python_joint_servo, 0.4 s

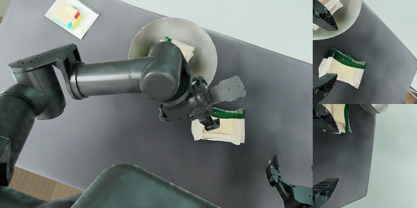R joints 63 -23 -22 -134 -26 17 7, 259 -345 183, 79 12 -60, 16 -99 1, 105. L joints -39 21 -64 -108 83 69 49, 332 -78 158, 29 -36 -89, -79 -61 -2, 100. Camera 155 31 947, 15 5 -99, 34 -94 0
right.servo_j([1.100, -0.407, -0.386, -2.343, -0.458, 0.298, 0.123])
right.gripper.move(0.105)
left.servo_j([-0.679, 0.364, -1.119, -1.885, 1.447, 1.211, 0.859])
left.gripper.move(0.100)

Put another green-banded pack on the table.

left.servo_j([-0.543, 0.403, -0.994, -1.913, 1.565, 1.093, 1.121])
